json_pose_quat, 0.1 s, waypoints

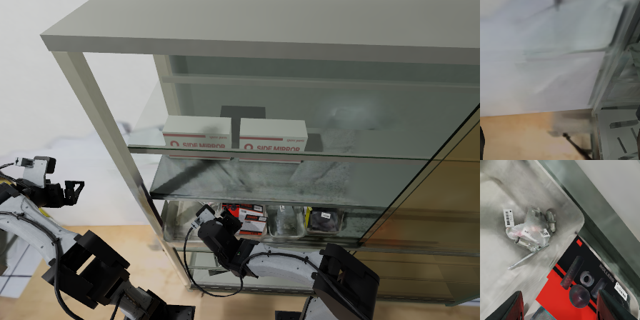R 278 62 145, 88 22 -43, 46 -64 62, 48. L 275 511 294, 83 1 -55, 0 -100 -1, 98. Camera -123 -14 877, 66 2 -75, 5 -100 1
{"right": {"position": [0.278, 0.062, 0.145], "rotation": [0.134, 0.743, 0.401, 0.518], "gripper": 0.048}, "left": {"position": [0.275, 0.511, 0.294], "rotation": [0.006, -0.880, 0.003, -0.474], "gripper": 0.098}}

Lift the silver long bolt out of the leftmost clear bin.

{"right": {"position": [0.277, 0.097, 0.133], "rotation": [0.161, 0.686, 0.536, 0.464], "gripper": 0.034}}
